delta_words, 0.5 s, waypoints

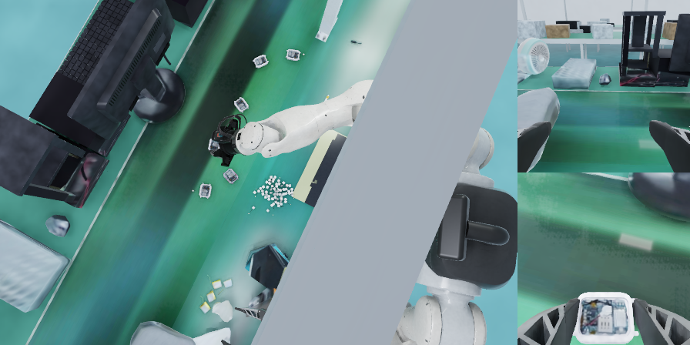R -139 1278 285, -62 77 12, 17 -1 98, 44. L -63 1081 -231, -88 26 40, 41 0 91, 82. Camera 1336, 0 99 15, 100 0 0

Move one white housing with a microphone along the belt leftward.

R left 3 up 12 near 8 tipleft 1 close 44
